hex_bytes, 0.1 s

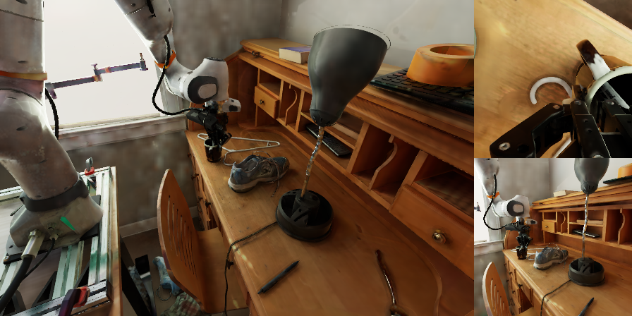R -76 492 784, 0 100 -1, -75 0 67, 8. Camera 563, 0 57 82, 100 0 0

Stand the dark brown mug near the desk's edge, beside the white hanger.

8037FE792800800800FEC
